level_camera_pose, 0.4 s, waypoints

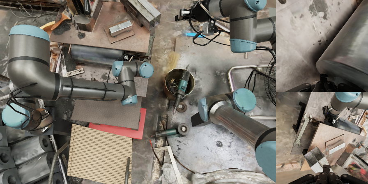R 167 623 537, -57 72 39, -82 -50 -28, 0. L -86 1002 518, -39 75 53, -46 -66 59, 0. Camera 1035, -1 95 31, 100 1 0
R542656384443572539418450472000 L479750379461575553454434559000

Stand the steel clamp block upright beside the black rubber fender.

hold
